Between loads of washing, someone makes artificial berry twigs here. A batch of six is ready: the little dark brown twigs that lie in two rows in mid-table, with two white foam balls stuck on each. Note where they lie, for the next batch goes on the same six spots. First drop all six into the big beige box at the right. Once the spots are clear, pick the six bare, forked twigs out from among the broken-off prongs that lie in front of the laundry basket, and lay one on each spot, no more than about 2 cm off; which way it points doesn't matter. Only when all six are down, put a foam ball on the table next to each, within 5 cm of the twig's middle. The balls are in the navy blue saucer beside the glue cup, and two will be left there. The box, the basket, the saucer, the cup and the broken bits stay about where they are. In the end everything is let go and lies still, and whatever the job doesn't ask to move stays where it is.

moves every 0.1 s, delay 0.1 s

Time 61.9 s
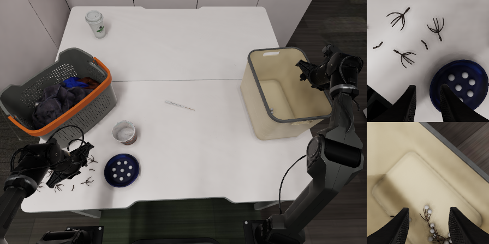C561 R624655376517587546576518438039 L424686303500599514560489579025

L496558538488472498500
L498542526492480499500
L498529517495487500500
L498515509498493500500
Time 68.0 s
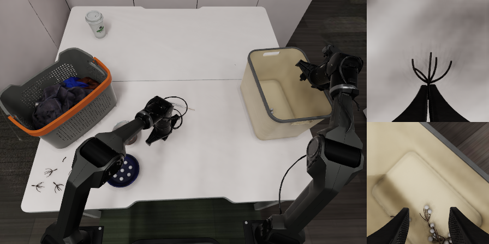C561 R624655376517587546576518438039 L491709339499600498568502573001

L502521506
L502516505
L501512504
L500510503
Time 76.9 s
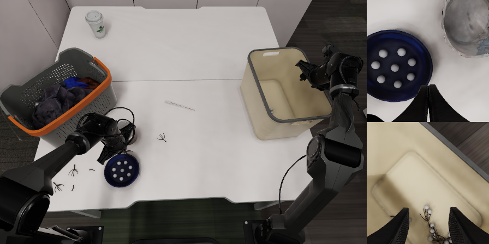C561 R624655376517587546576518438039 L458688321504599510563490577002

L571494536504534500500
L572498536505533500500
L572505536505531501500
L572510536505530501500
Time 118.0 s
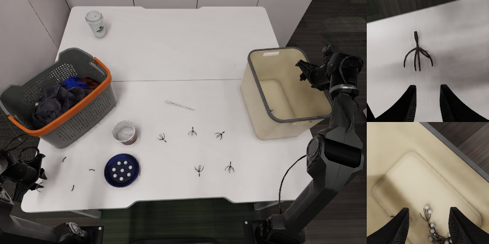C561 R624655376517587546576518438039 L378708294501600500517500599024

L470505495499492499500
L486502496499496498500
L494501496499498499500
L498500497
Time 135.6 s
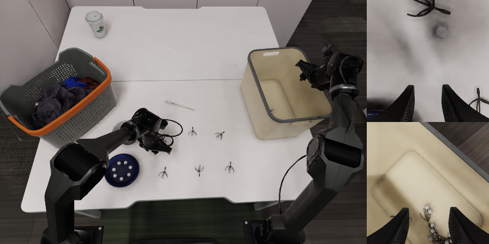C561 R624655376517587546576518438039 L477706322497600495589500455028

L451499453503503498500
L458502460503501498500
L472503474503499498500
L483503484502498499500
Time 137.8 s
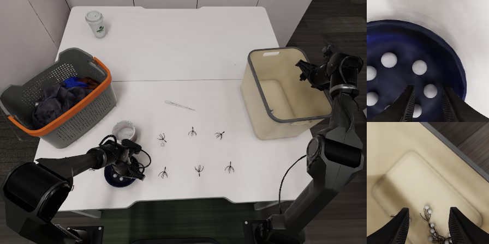C561 R624655376517587546576518438039 L457713303499600499589500454028

L499506498
L499505497
L499504497499500500495
L499504497499500500495
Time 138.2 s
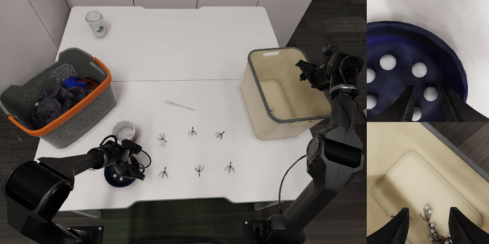C561 R624655376517587546576518438039 L458714303500600499589500454027

L499503498499500500492
L500503499499500500492
L500502499499500500492
L500500499499500500493
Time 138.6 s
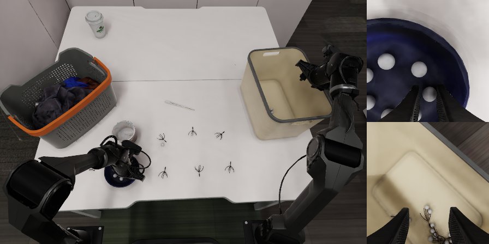C561 R624655376517587546576518438039 L457715303499600498589500454016

L500493500500500500494
L500486500500500500495
L502478502500500500495
L505471504500500500495
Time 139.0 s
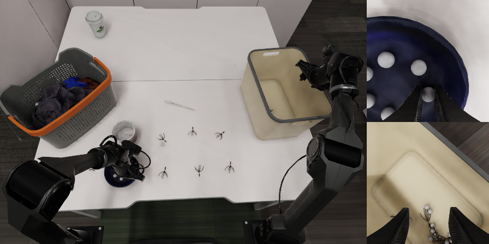C561 R624655376517587546576518438039 L457714302499600497589499454012

L505477504501500500506
L503485503
L502491501
L502493502
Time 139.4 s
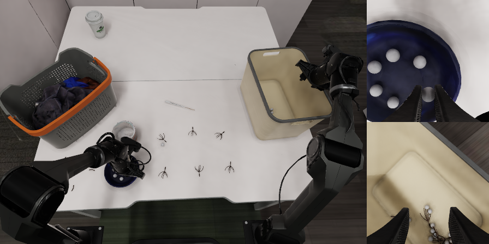C561 R624655376517587546576518438039 L458709303499600497589499455013

L502493502
L502495502
L501497501
hold
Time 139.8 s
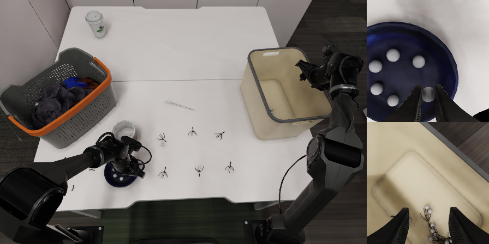C561 R624655376517587546576518438039 L458707303500600498589499455013

hold
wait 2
L507498505
L514496510500502500500
L534494522502503499500
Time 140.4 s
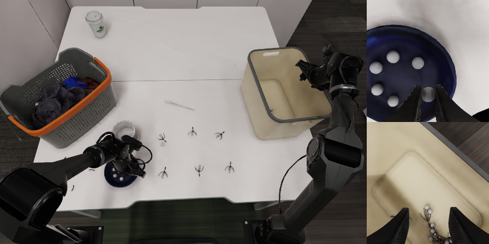C561 R624655376517587546576518438039 L460706305500600499589499454013

L549495531502503499500
L561498539502500498500
L566500542503498497500
L568504543503495496500
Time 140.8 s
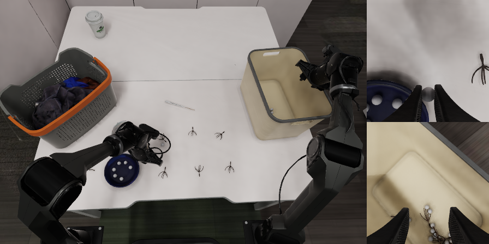C561 R624655376517587546576518438039 L477703317503600503588499452013

L569506543502494496500
L569509543502493496500
L568512542501493496500
L559518536501494497500
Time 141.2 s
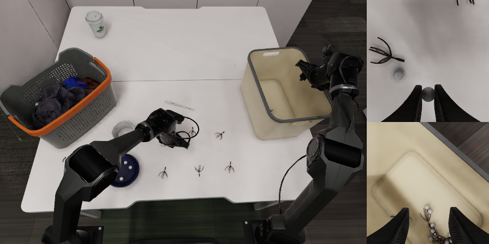C561 R624655376517587546576518438039 L501704333508599509590497457013

L550523531500495498500
L530525518499497499500
L514525509
L504521503
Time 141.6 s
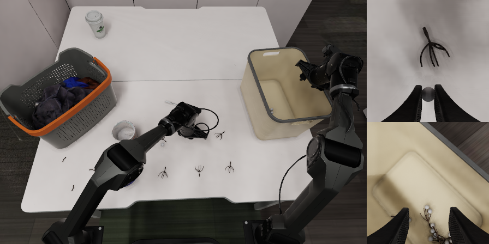C561 R624655376517587546576518438039 L517710343510599510592495461013

L502517502
L501512501
L501510501
L501507502
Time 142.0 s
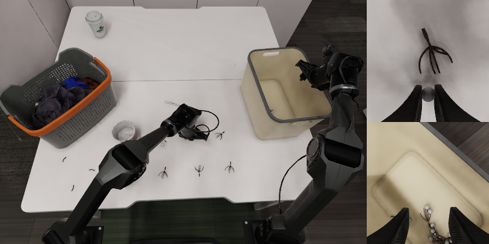C561 R624655376517587546576518438039 L517715343509599509592495461013

L502506502
L502505502500500499516
L502505502500499500516
L501505501500500500509
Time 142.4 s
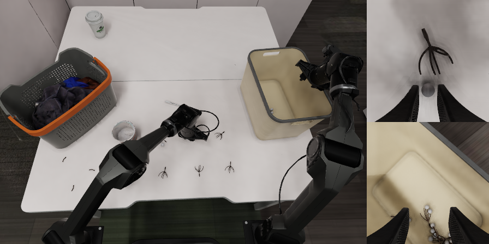C561 R624655376517587546576518438039 L517715343509599509592495461023

L500506500
L499505500
L500504500
L500502500
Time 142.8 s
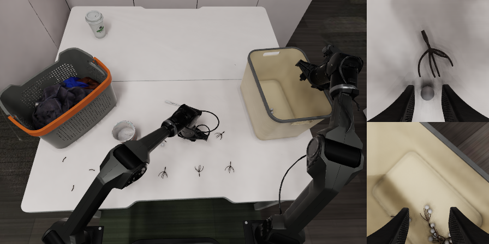C561 R624655376517587546576518438039 L517716343509599509592495462028

hold
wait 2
L499490500
L498481498
L483473490499498500500
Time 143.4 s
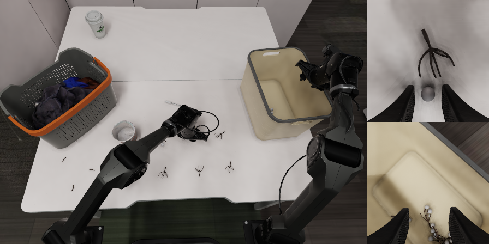C561 R624655376517587546576518438039 L517716343509599509592495462028

L469468481498496501500
L447474470497493502500
L433482466497490502500
L423490464496487503500
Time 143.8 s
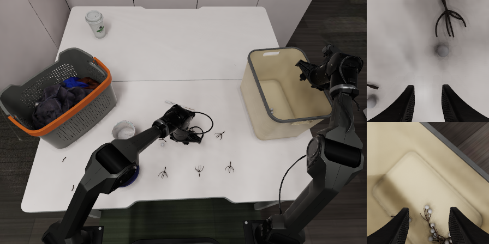C561 R624655376517587546576518438039 L506707334506600506593497464028

L421494463496486503500
L421498461496484503500
L421500461496483502500
L429503465497484502500
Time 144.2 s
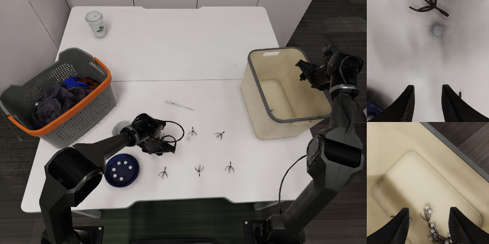C561 R624655376517587546576518438039 L480705320501600500598499479028

L437504469498484501500
L456505478499488500500
L470504485500491500500
L485502494501495499500
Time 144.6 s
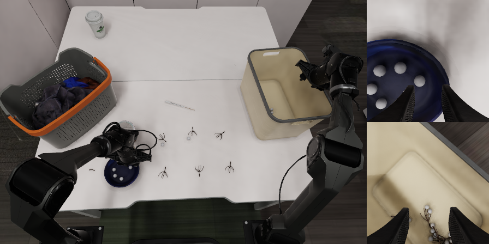C561 R624655376517587546576518438039 L460707310499600496600501495028

L493500498501497499500
L497499500
L498499499
L498499499
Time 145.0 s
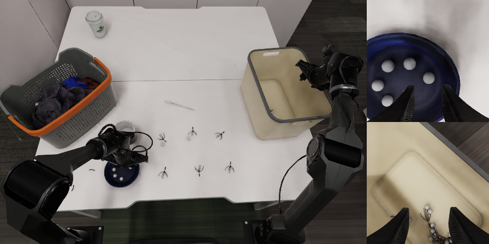C561 R624655376517587546576518438039 L458707310499600497600501497028

L498499499
hold
hold
hold
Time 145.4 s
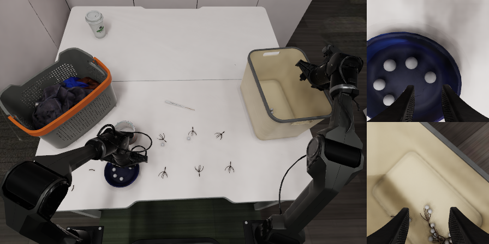C561 R624655376517587546576518438039 L458707309499600497600501497028

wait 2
L501506500
L501513500
L501518500
L500522499
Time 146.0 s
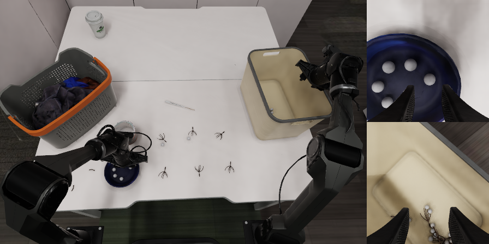C561 R624655376517587546576518438039 L458708310500600499600500498028

L500519498
L500516498
L500511498
L499508498
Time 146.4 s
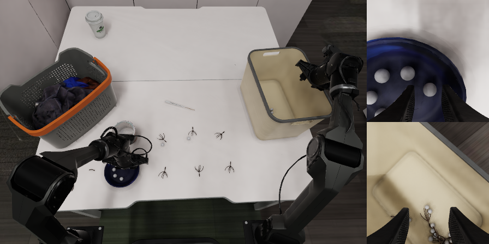C561 R624655376517587546576518438039 L458713310500600499600500498028

L499506498
L499505498
L500505498498501501495
L500505498498501501495
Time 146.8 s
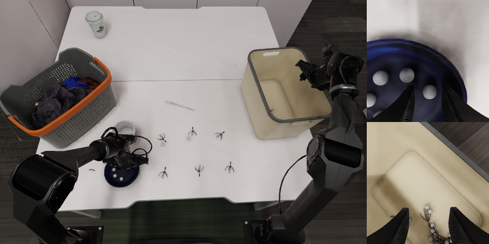C561 R624655376517587546576518438039 L458714310500600499600500498027

L500503498499500501492
L500501500500500501492
L500500501500500500492
L500500500500500500493
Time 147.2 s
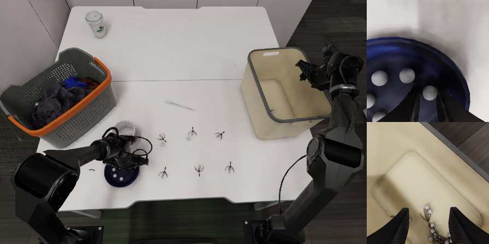C561 R624655376517587546576518438039 L458715309500600498600500498016

L500493500500501500494
L500486501500500500495
L502478502500500500495
L505471503501500500495
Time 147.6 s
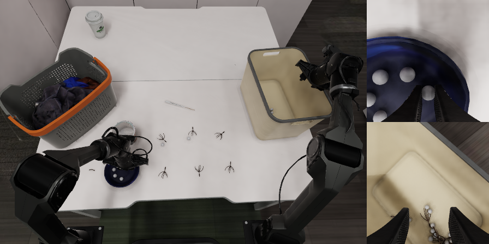C561 R624655376517587546576518438039 L458713309500600497600500498012

L504478502501500500506
L503486500
L501493499
L501494500
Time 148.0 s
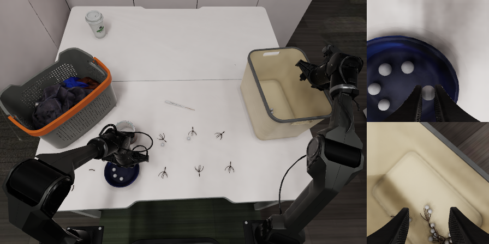C561 R624655376517587546576518438039 L459708310500600498600500499013

L501494500
L502494500
L501496501
L501498501
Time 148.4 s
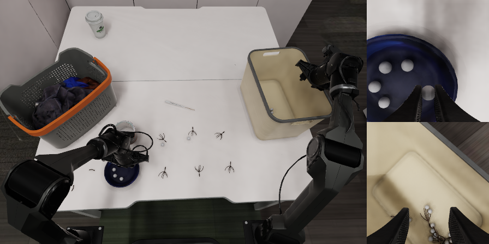C561 R624655376517587546576518438039 L459707310500600498600500499013

hold
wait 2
L509498503501504500500
L518496507502507499500
L541494515505515497500
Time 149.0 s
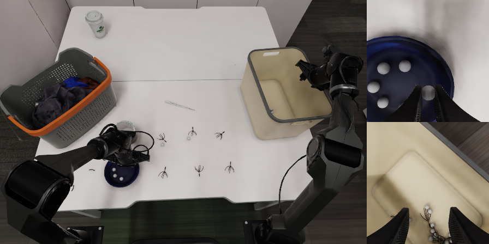C561 R624655376517587546576518438039 L461706311500600499600500497013

L559495521507522496500
L574499524509527495500
L580501526511529494500
L583503527512528493500
